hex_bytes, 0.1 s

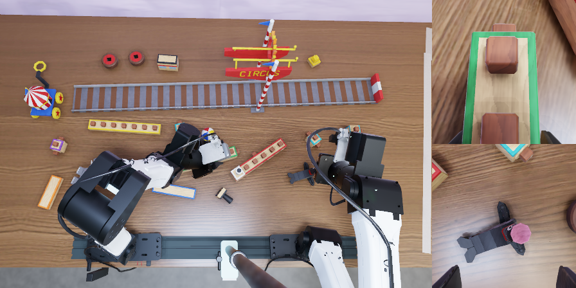R 302 743 165, 6 91 41, 99 1 -16, 47. L 26 897 219, 68 70 21, 28 2 -96, 39. Camera 912, 2 96 28, 100 -2 0

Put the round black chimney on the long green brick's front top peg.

80080080080080080082B82C7FE7AC80080080098D
